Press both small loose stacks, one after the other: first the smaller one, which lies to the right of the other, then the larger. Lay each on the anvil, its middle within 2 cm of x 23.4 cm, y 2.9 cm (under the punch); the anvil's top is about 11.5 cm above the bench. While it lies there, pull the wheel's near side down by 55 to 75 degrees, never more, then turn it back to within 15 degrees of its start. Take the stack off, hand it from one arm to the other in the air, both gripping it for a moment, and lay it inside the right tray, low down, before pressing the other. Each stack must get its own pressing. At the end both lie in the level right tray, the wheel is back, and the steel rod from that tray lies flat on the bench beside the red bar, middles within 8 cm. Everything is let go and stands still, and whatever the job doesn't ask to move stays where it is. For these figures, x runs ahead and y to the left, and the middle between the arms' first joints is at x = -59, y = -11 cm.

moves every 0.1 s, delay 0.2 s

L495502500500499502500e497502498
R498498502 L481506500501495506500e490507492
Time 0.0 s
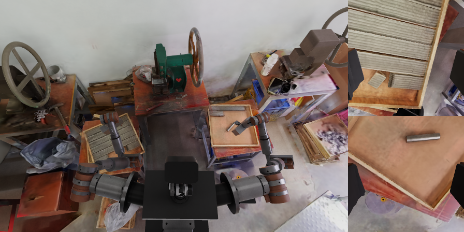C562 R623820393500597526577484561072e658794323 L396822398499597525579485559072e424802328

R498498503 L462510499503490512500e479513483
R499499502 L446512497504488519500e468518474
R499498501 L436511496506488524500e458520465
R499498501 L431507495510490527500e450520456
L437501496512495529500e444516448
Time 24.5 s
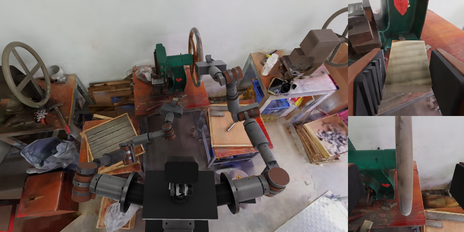C562 R548700444491551586599500511071e591729372 L509790430522542588596506473034e425790348

L519492438502511495490e503525453
L509495464501506496490e501514470
L503499487e500505488
L500501498
hold
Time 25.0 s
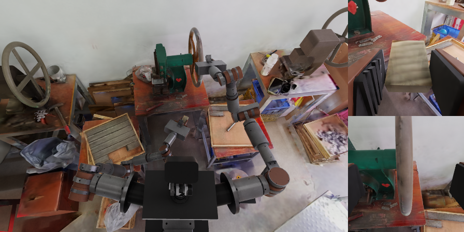C562 R548700444491551586599500511071e591730372 L522787397546535582587500451034e426806324

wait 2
R497511500497501501500e496504499
R490542497488505505500e487515494
R481580490477510509500e476528488
R473608478470514510500e467538481
R469623462465517509500e463544474
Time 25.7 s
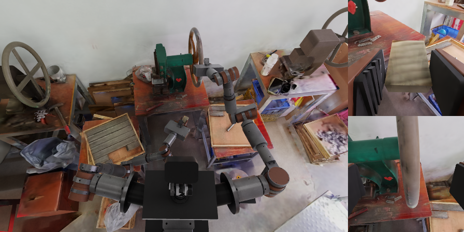C562 R545713443492561579600508505071e587734370 L522787396546535581587500451034e426806323

R469626444463520506500e461544468
R472613432465520502500e464539465
R475593430469517499500e469532466
R482568440476514498500e476523471
R490539461486508498500e486514482
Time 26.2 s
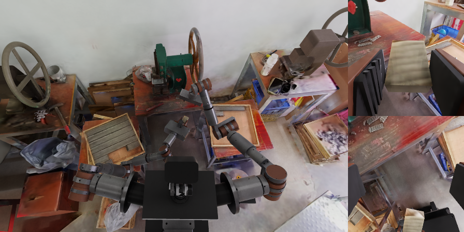C562 R530774417502596528592509461071e569754357 L522787396546535581587500451034e426806323

R496514485495502499500e495505493
R499502498
hold
hold
hold
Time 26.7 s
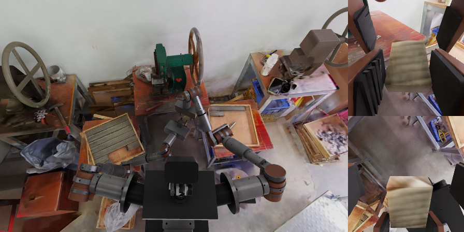C562 R526789403506599509587499451071e563760349 L522787396546535581587500451034e426806323

R501501499501501500478
R501501499501501500478
R501501499501501500493
R500501500501500499460e509500507
R500501500500500500460e509499508
R503500501500500500466
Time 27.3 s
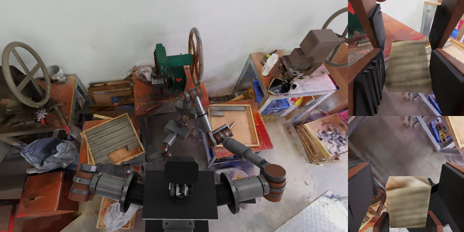C562 R526789402506599511587500450043e563761349 L522787397546535581587500451034e426806323

R501500500500500500466
R500500500500500500466
hold
hold
hold
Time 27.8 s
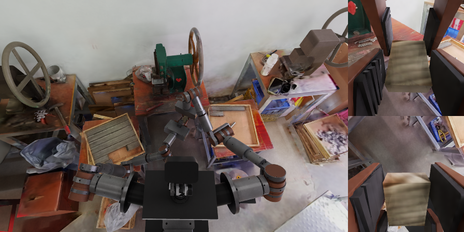C562 R526789402506599510587500450035e565761350 L522787397546535581587500450034e426806323

hold
L500500500500500500516
L500500500500500500516
L500500500500500500509
hold
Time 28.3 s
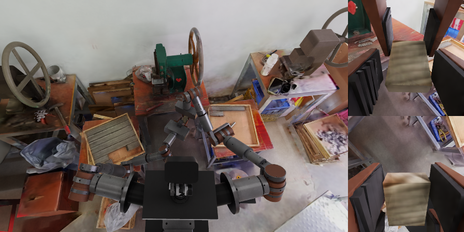C562 R526789402506599510587500450035e565761350 L522787397546535581587500451045e426806323

hold
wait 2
L497495493
L493490486
L491488482500500500522
L490486480500500500522e507506480
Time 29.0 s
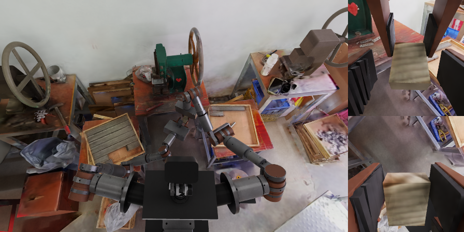C562 R526789402506599510587500450035e565761350 L520785395546535582587500451049e426806322

L495492488500500500505e506505483
L500500497
hold
hold
hold
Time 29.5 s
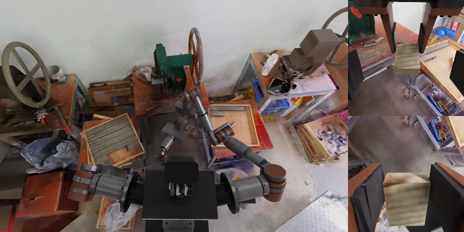C562 R526789402506599510587500450035e566762350 L517781389546534582587500451071e428808317

hold
R505507503499499500490e504504501
R519528510496497501490e517516503
R539554516493496503490e534532503
R562577518491496504490e551546500
R583591516491495505490e565553494
R602598510492495504490e577555486
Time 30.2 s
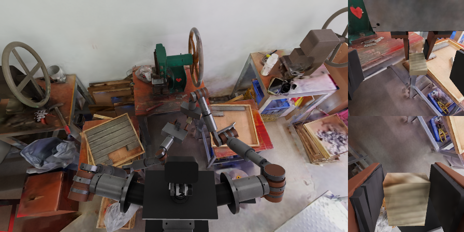C562 R538805407503600504589499455035e577770350 L517781389546534582587500451071e428808317

R615595501495495503490e584550477
R624585492498495501490e586543468
R625571484500495499490e583532463
R620554481501495497490e577521463
R602535482502495496490e564510468
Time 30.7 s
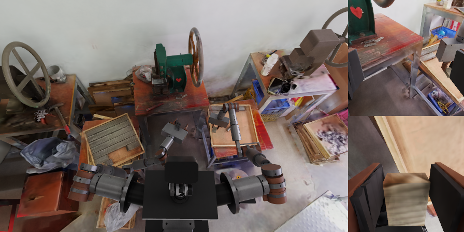C562 R595852408495600496594503466034e616795340 L517781389546534582587500451071e428808317

R579521485502496496490e549504474
R548511489501498497490e529501484
R517504495e510500493
R503501499
hold
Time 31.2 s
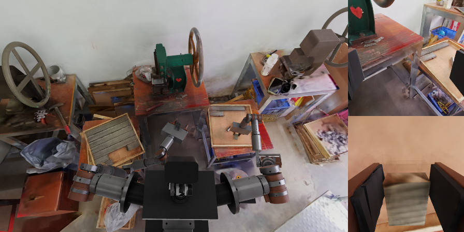C562 R635866401500600499596500473034e643800326 L517781389546534582587500451071e428808317

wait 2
R500506500
R500512500
R499513499
R499510499
R500508500
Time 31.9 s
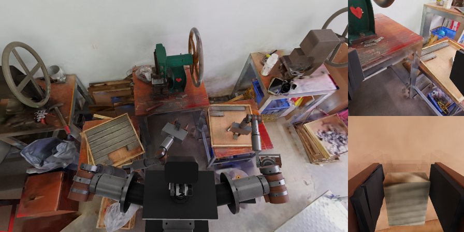C562 R635869401500600499596500473034e643800326 L517781389546534582587500451071e428808317

R500505500500499500518
R500501500500499500518
R500500500500500500511
hold
hold
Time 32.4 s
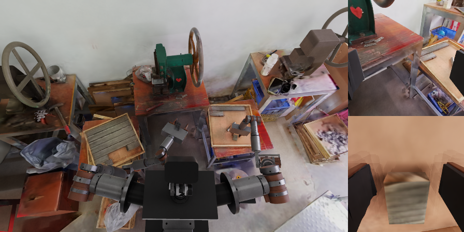C562 R635872401500600499597500474053e642800325 L517781389546534582587500451071e428808317

hold
R500482500
R500465500
R497456504
R494450505
R496470505
R499493504
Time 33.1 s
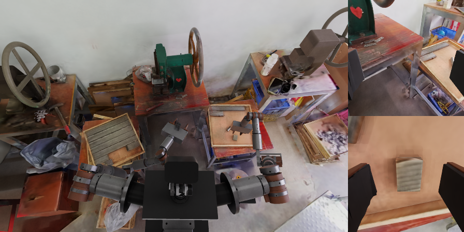C562 R634857401500600499597500475053e644799327 L517781389546534582587500451071e428808317

hold
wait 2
L495505501499499500500e497502497
L483518504496495498500e490507488
L467537507492489496500e482512476
L449555507490485495500e473515464
